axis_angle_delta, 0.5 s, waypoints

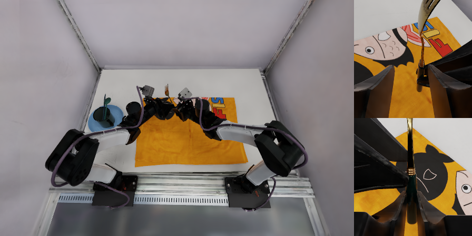R 332 33 157, 63 74 -23, 77 -64 0, 12. L 342 69 180, 75 -66 -8, -57 -70 43, 42. Camera -111 15 850, 49 1 -87, 2 -100 0

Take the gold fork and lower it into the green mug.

right position: 0.1 -0.1 -0.3; rotation: -0.40 0.54 -0.74 0.7; gripper: 0.0
left position: 1.1 -0.6 2.1; rotation: -0.57 -0.72 0.40 3.6; gripper: 4.2
